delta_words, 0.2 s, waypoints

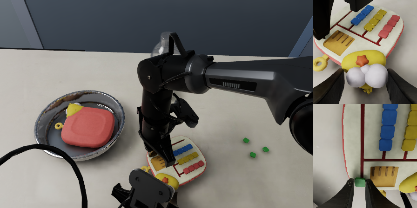R 10 467 276, -6 100 -3, 42 0 -91, 12. L 34 481 180, 42 55 72, 87 0 -50, 53. Camera 509, 3 73 68, 100 -4 0

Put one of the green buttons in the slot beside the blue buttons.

R right 16 down 11 away 2 tipnear 1 ccw 1 tipright 3 close 12 L left 1 tipaway 0 close 40
